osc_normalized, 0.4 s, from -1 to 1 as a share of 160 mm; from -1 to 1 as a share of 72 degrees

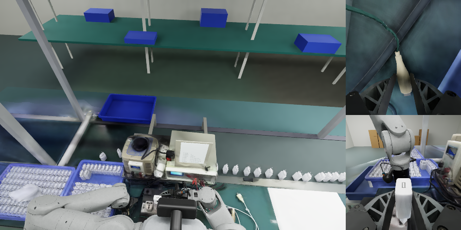R 216 93 216, 0 96 -27, 100 0 -2, 24. L 216 290 12, 8 2 -100, -34 94 -1, 28. Camera -110 6 1178, 70 4 -71, 8 -100 2

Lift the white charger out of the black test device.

[0.001, 0.001, 0.036, 0.000, 0.000, 0.000, 1.00, 0.000, 0.000, 0.000, 0.000, 0.000, 0.000, 0.32]
